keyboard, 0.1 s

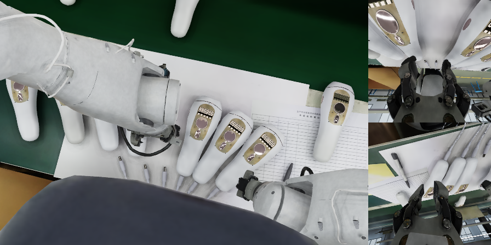R 146 882 3, -9 98 17, -92 -14 36, 23. L -63 898 115, -2 99 -11, 99 1 -10, 59. Camera 974, 0 99 16, 100 0 0

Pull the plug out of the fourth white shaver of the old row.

R> d1 w1 L> d10 f1 s4 e2 x1
